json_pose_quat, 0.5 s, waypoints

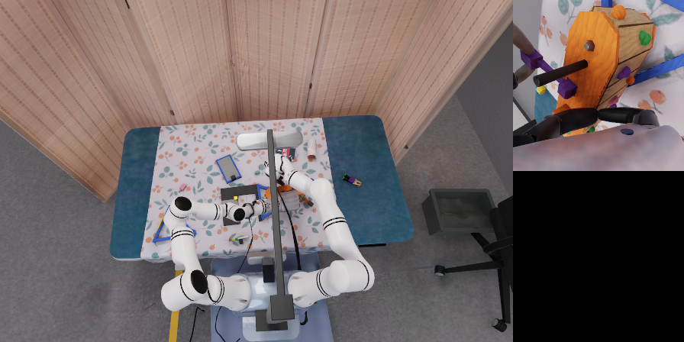R 464 -105 100, -49 -40 -77, 69 36 -63, 0, tips -5 102 108, -21 105 142, -26 82 95, -39 82 75, -56 86 66. L 358 -110 114, 0 0 -100, 8 -100 0, 15, tips 14 96 111, 38 118 138, 39 81 90, 54 82 79, 65 87 60. Camera -110 31 1359, 46 -1 -89, -7 -100 -2
{"right": {"position": [0.464, -0.105, 0.100], "rotation": [0.121, -0.467, -0.817, 0.316], "gripper": 0.000, "thumb": [-0.005, 0.102, 0.108], "index": [-0.021, 0.105, 0.142], "middle": [-0.026, 0.082, 0.095], "ring": [-0.039, 0.082, 0.075], "little": [-0.056, 0.086, 0.066]}, "left": {"position": [0.358, -0.110, 0.114], "rotation": [0.002, 0.999, 0.041, 0.001], "gripper": 0.015, "thumb": [0.014, 0.096, 0.111], "index": [0.038, 0.118, 0.138], "middle": [0.039, 0.081, 0.090], "ring": [0.054, 0.082, 0.079], "little": [0.065, 0.087, 0.060]}}

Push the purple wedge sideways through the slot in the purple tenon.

{"right": {"rotation": [0.122, -0.467, -0.817, 0.316], "index": [-0.021, 0.104, 0.142]}, "left": {"position": [0.369, -0.108, 0.114], "rotation": [0.003, 0.999, 0.042, 0.001], "gripper": 0.000}}
